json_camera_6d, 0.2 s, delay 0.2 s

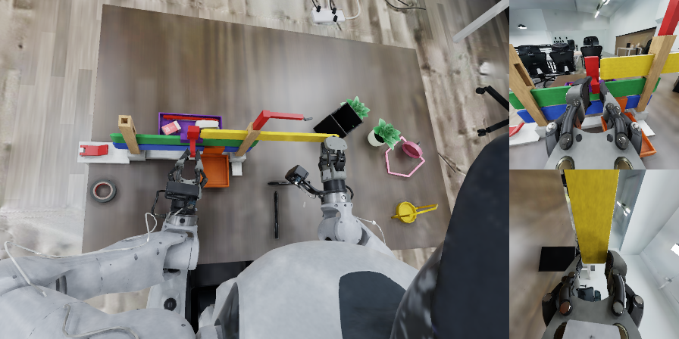R 205 -77 813, -6 -97 23, 26 -24 -94, 43. L -153 -41 727, 15 -99 4, 95 15 26, 13. Camera 875, 26 -24 -94
{"right": {"position": [0.205, -0.077, 0.813], "rotation": [-0.964, -0.004, -0.267, 0.260, -0.238, -0.936], "gripper": 0.043}, "left": {"position": [-0.153, -0.041, 0.727], "rotation": [0.265, 0.000, -0.964, 0.953, 0.152, 0.262], "gripper": 0.013}}

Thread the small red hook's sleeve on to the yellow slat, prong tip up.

{"right": {"position": [0.193, -0.076, 0.810], "rotation": [-0.964, -0.003, -0.267, 0.260, -0.238, -0.936], "gripper": 0.000}, "left": {"position": [-0.152, -0.040, 0.728], "rotation": [0.263, -0.002, -0.965, 0.955, 0.144, 0.260], "gripper": 0.000}}
